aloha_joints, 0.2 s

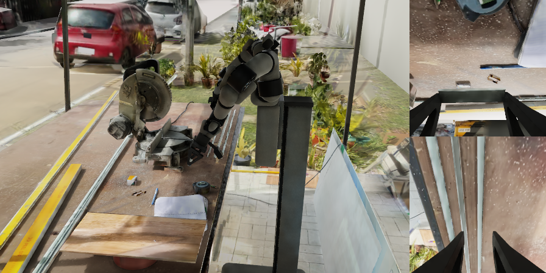R joints -70 78 -98 -64 -4 -19 -42, 271 -585 129, 0 -14 -99, 100 -1 1, 29. L joints -82 66 -116 -131 -73 7 -48, 305 152 141, 49 3 -87, -7 100 0, 65. Camera 12 1789 853, 13 -93 -34, -99 -14 0
[-1.427, 1.152, -2.018, -2.281, -1.275, 0.119, -0.838, 0.72, -1.221, 1.368, -1.710, -1.121, -0.065, -0.338, -0.734, 0.32]

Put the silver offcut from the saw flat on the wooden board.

[-1.441, 1.187, -2.032, -2.273, -1.290, 0.109, -0.808, 0.27, -1.221, 1.368, -1.710, -1.121, -0.065, -0.338, -0.734, 0.33]
